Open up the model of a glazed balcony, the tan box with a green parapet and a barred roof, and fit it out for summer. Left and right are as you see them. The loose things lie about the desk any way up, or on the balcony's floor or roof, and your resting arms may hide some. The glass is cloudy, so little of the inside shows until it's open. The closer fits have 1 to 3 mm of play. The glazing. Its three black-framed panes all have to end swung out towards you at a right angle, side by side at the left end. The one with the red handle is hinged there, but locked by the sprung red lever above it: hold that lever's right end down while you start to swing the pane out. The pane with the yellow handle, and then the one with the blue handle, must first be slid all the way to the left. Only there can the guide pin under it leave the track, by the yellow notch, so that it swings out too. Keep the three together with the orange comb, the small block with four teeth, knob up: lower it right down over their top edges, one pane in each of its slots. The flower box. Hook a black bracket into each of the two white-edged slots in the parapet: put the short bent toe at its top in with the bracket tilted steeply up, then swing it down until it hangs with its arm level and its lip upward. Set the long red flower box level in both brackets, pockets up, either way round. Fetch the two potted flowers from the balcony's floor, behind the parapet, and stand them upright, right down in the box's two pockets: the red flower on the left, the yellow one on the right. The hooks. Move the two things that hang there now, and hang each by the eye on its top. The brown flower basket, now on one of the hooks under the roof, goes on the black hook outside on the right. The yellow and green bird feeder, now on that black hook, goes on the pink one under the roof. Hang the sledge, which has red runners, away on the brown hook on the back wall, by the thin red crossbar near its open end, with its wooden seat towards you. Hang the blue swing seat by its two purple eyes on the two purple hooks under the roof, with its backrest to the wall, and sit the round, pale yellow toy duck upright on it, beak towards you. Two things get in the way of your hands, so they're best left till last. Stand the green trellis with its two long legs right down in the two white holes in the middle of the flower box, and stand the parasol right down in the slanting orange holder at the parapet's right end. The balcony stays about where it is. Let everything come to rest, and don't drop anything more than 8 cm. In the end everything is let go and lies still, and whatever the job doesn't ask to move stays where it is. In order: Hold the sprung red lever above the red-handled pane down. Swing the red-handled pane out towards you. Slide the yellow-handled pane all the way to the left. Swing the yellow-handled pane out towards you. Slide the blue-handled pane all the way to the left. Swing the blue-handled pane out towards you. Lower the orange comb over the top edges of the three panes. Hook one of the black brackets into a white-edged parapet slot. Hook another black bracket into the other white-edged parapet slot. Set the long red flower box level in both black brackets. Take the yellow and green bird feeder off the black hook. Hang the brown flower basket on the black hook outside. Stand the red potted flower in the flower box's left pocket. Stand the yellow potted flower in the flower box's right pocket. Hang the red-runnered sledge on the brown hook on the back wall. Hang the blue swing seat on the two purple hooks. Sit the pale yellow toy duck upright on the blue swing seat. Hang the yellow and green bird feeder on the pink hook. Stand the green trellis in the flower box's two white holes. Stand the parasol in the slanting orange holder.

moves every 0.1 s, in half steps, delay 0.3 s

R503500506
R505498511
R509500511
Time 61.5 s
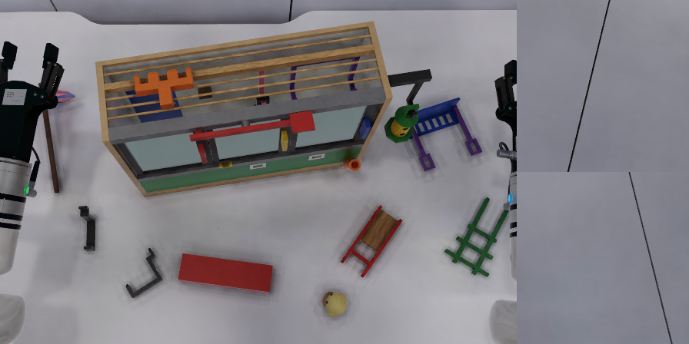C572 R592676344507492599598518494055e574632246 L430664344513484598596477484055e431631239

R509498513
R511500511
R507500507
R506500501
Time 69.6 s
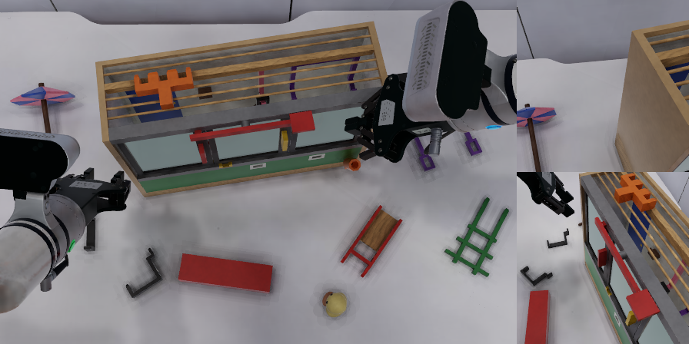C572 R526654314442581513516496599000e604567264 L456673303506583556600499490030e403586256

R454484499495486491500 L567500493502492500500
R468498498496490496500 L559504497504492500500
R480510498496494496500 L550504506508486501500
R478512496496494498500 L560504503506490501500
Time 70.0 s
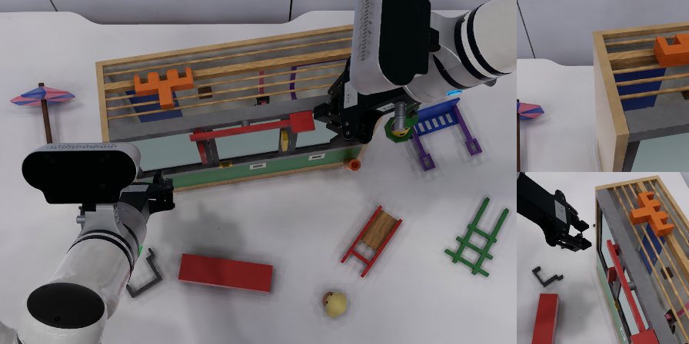C572 R517650315447585505506498600000e593565271 L469673303498580559600500503030e420598265

R480508498498494498500 L548504499504492500500
R484506498 L538502500504494500500
R490504497 L524502499
R496504498 L518502504502498500500
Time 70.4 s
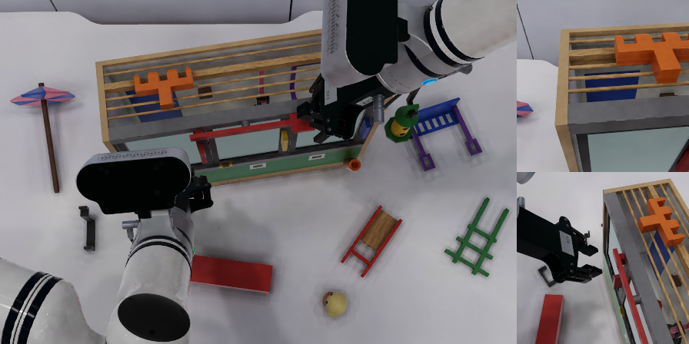C572 R513651315449586501502500600000e587566274 L478674304492578562599501512030e434603268

L513506510504496500500
L513506510
L513506508502498500500
L513506510504498500500
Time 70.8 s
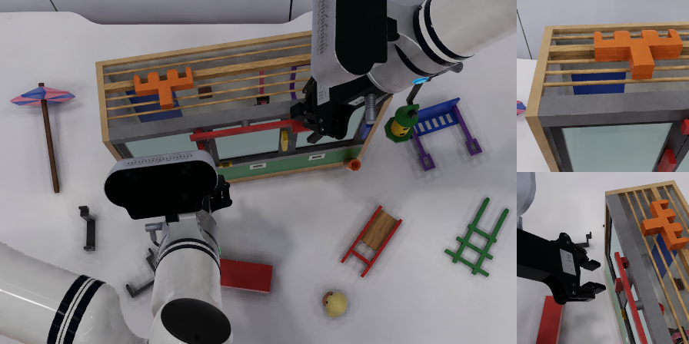C572 R512651315449586501501500600000e586567274 L482674305490576564599501515030e441605268

L515506508
L510506503502500500500
L506502501
hold
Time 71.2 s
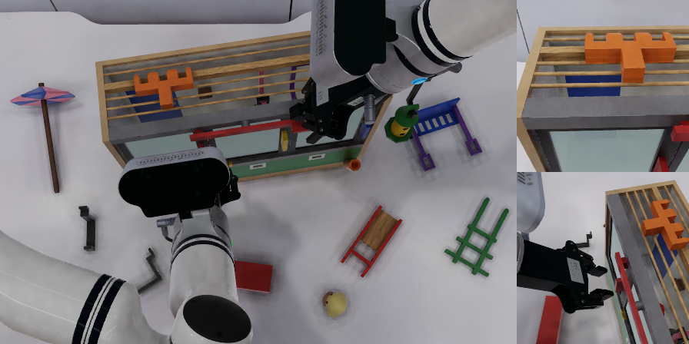C572 R512651315449586500501500600000e586567275 L484675307488575565598500517030e444606268

hold
hold
hold
R500510498500498498504 L499506508500500500494
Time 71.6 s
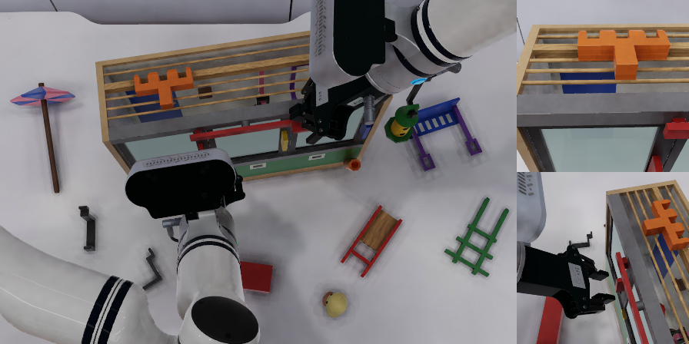C572 R512651315449586500501500600000e585567275 L485676307488574566598500517030e445607267

R500520498 L496510514500500500494
R498516500 L497506512500500500494
R500512502 L495506511500500500495
R500510500 L497508512
R500510500 L495510511
R500510500 L497508510498500502491
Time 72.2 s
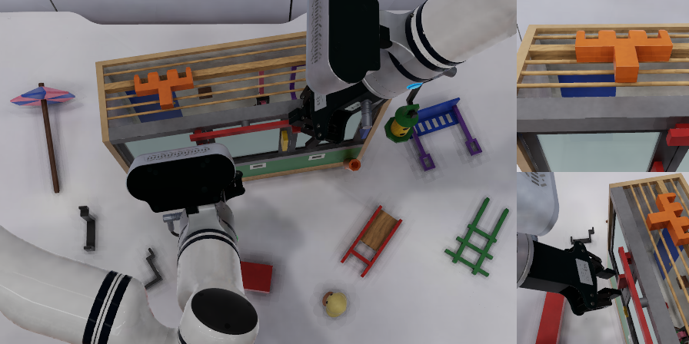C572 R511654315450587500500500600000e585568275 L485677309489574566598500517023e444607268

R502512500 L497506510498500502494
R502514500 L499502508500500500491
R502514498 L499500506500500500492
R502510498 L498500504500500500493
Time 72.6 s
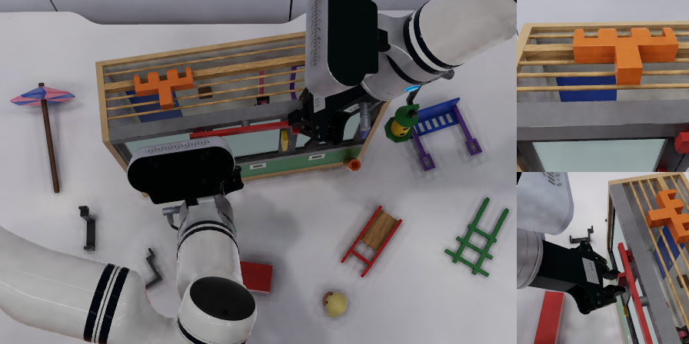C572 R511655315450587500500500600000e585569275 L484679311488575565599501517016e444607268

R502506500 L498498502500500500495
R502504500 L498498500500500500495
L498498500500500500495
L498498502500500500495
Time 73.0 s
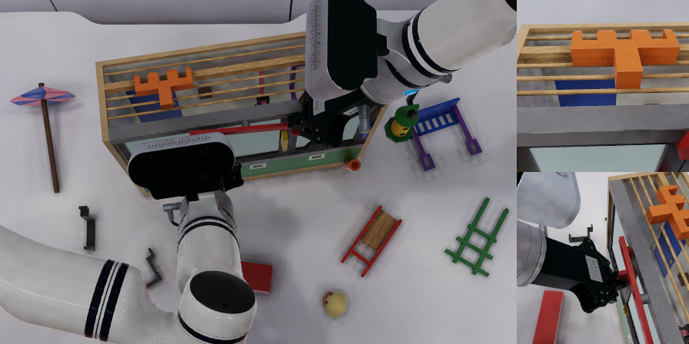C572 R511657315450587500500500600000e585570275 L484679312488575565599501517006e444606268

L498498502500498500504
hold
hold
hold
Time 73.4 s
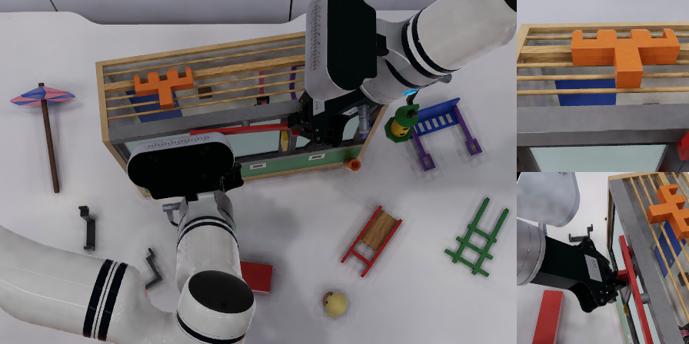C572 R511657315450587500500500600000e585570275 L484679312488575565599500517006e443606268

hold
L498500496502506500500
L499500492502512500500
L499498490500514500500
L499498490500514500500
L499500490500516500500
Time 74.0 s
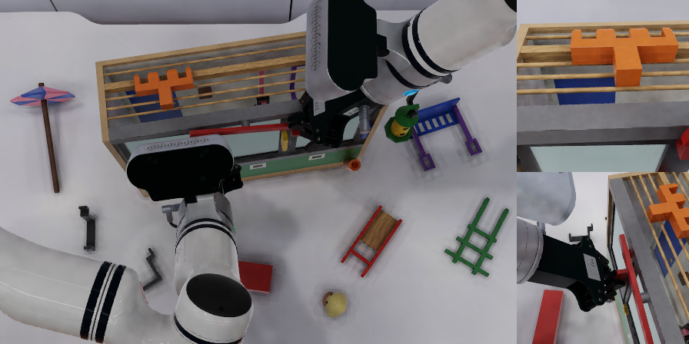C572 R512657315450587500500500600000e585570275 L484679311490575566599501515006e443606268

L499500492500516498500
L497500488500520498500
L496500483500524500500
R500486498 L495500477500530500500
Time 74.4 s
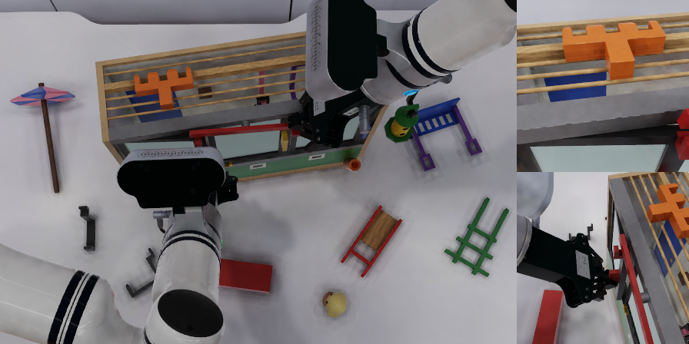C572 R512657315450587500500500600000e585570275 L484679309497575566600501504006e438605268

R500472498 L491498473500536498500
R502458500 L489498471500538498500
R502454502 L487498472500538498500
R512452503 L485498474500538498500
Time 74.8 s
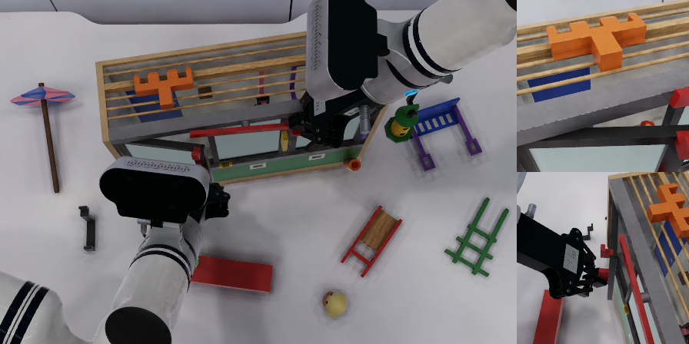C572 R512656315450587500500500600000e585569275 L483679305509575566599501485006e428601267

R518448502 L483498474500538500500
R512464503 L481498474500540500500
R502482504 L479498475498540500500
R496490502 L476498477498540500500
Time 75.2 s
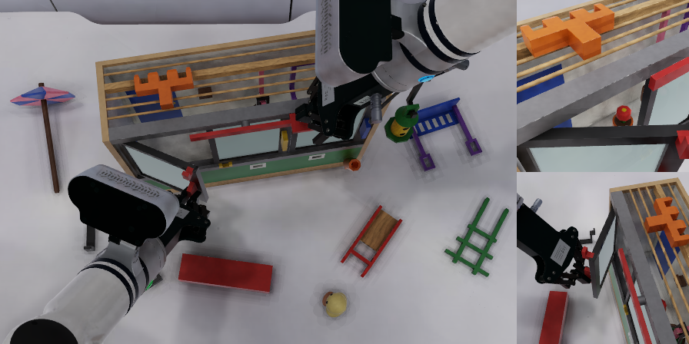C572 R514649314451587499500501600000e586566274 L481679299527575561591500459006e414592263

R496492502 L474498477500540500500
R496492502 L472498479500540498500
R496492502 L472500481500540500500
R496494502 L470500483500540500500
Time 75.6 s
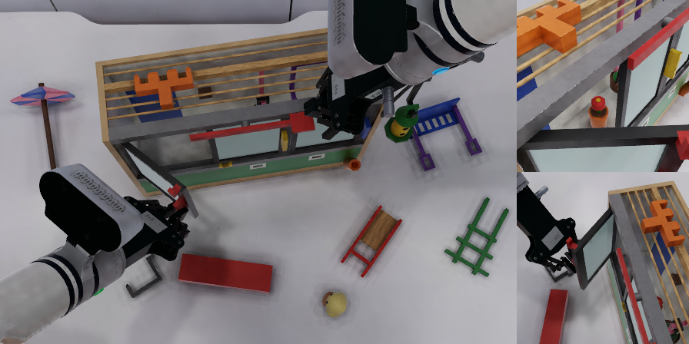C572 R515647315451587500500500600000e587564273 L477679294543575550576500435006e402582256

R498496500 L468500482500538500500
L466500484500538500500
L469500486498534500500
L479500492498520500500
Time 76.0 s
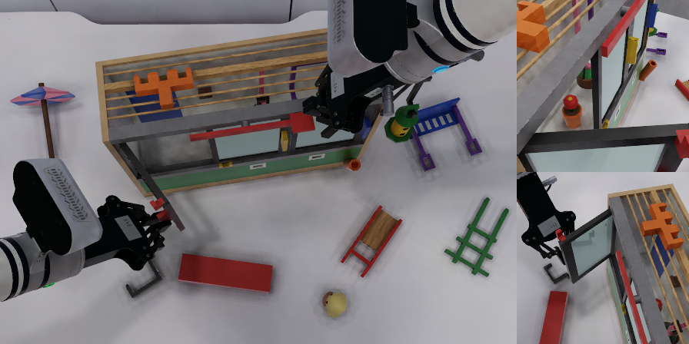C572 R515646315450587500500500600000e587564273 L472679291556574536554500416006e394577247

L485500494498516500500
L484500496498518500500
L486500496498516498500
L488500497498514498500
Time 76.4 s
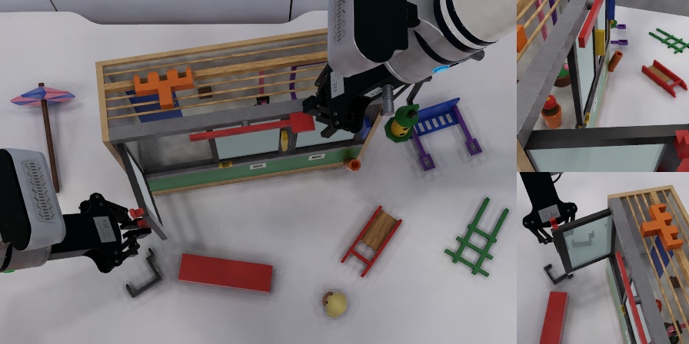C572 R515646315450587500500500600000e587563273 L467679289562575524535501406006e390580240

L488500497498514498500
L488500499498516500500
L494500499498510500500
hold
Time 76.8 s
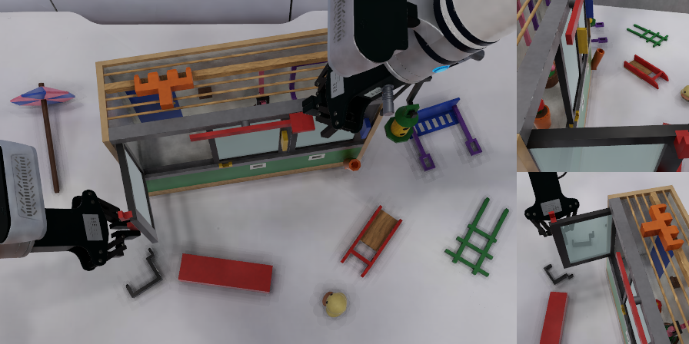C572 R515646315450587500500500600000e587563273 L464679288565575516523501403006e390582240

hold
hold
hold
R503504492500508502500 L502500498500500500521
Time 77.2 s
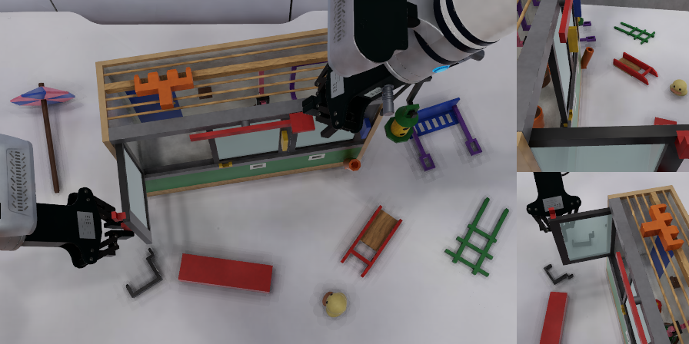C572 R515646315450587500500500600000e588563273 L462679288565575511517500402006e391583241

R504506486502516504500 L502500498500500500521
R514514479503524508514 L502500496498500498515
R519516478505532511507 L503500492
R525522477505534513510 L487494492
R520520482504534515505 L471486491
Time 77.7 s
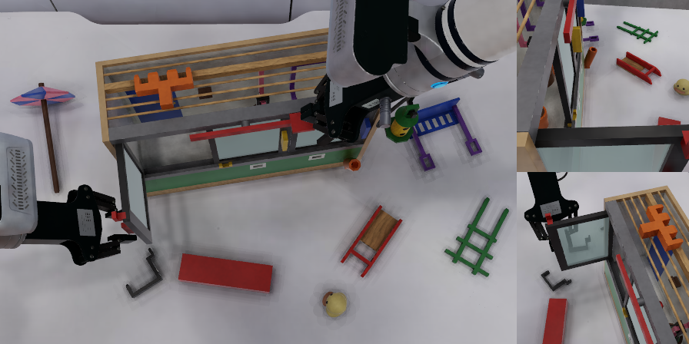C572 R514646313448585504508500600001e592562271 L462679289565575512518501402025e391583241

R522526486502536516514 L458482493
R517526490502534518511 L458482493
R510528497500534518517 L474490495
R504532500498534516512 L490496497
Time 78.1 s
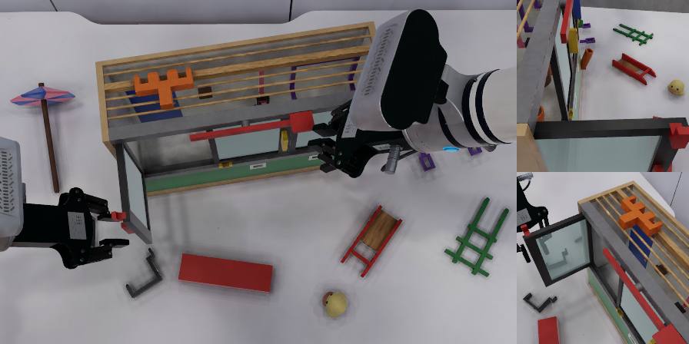C572 R518651308443580519533501594013e601559264 L459677287566574511517500401026e390582239

R483528506498532514517
R463522508500530514511
R453524507499532510518
R462540496494534503513
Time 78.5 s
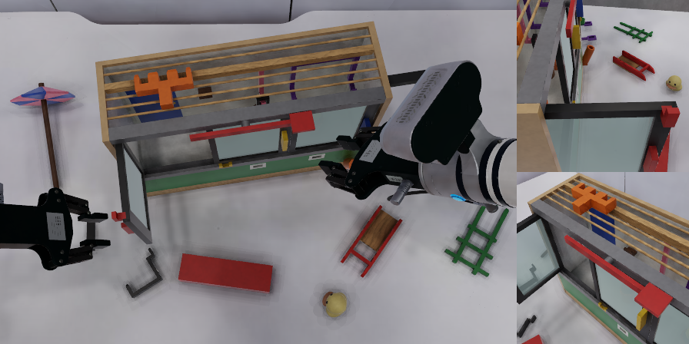C572 R523660307443575533558508581033e598555265 L455675287566575512518500402026e389580237

R461544488494534495509
R464546482495534491500
R460542477498532486500
R462542478498530484500
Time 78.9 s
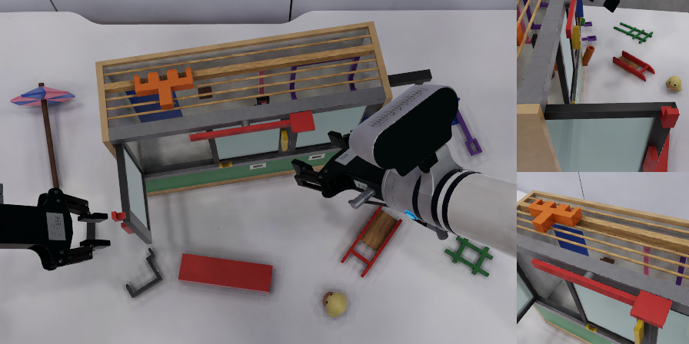C572 R518666310450573547577512563052e576555273 L455675287566575512518500402026e389580237

R461534486498520482500
R468530500500514482500
R474520515501506490500
R482518520
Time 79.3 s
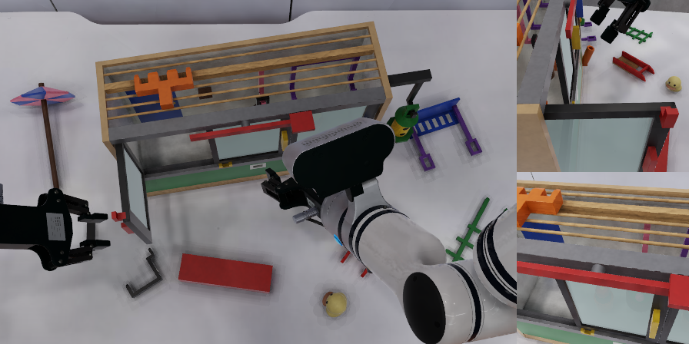C572 R512673307469577556591506542053e549559274 L455675287566574512518500402026e389580237

R491516527
R491516527
R494512513
R498506504
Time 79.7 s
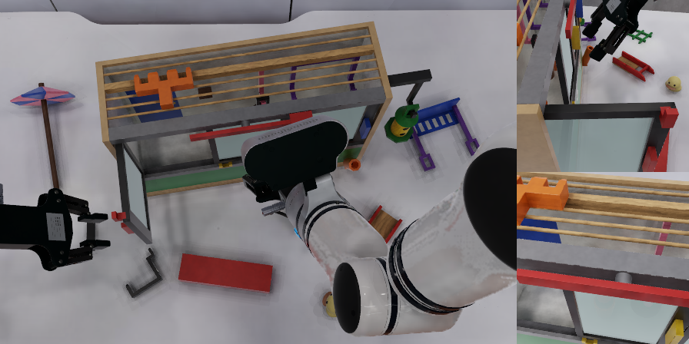C572 R507677311476578557593501538053e537560271 L455675287566574512518500402026e389580237

R492506495498496498500
R483504494
R475502491500492500500
R471502491500490500500
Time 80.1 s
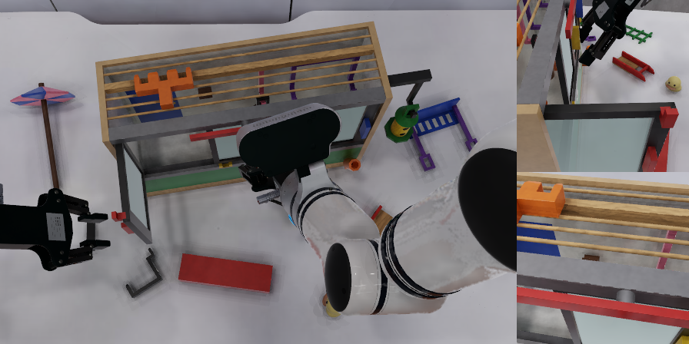C572 R506678314476579557593501538053e537561271 L455675287566574512518500402026e389580237

R457502487500484500500
R445502484500480500500
R461502488500486500500
R469502490500488500500
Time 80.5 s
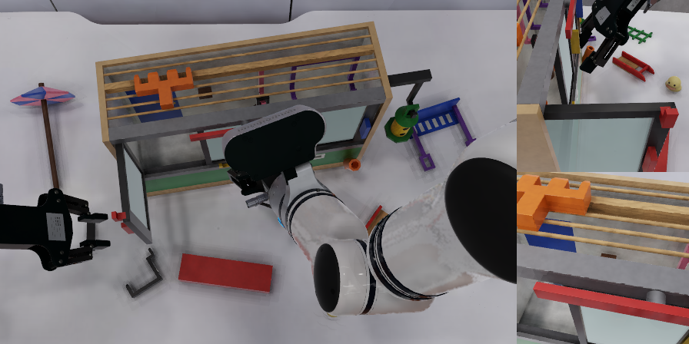C572 R501678313474579556591500542054e535561270 L455675287566574512518500402026e389580237

R467502490500488500500
R463502488500488500500
R473502491500490500500
R477502491498492500500
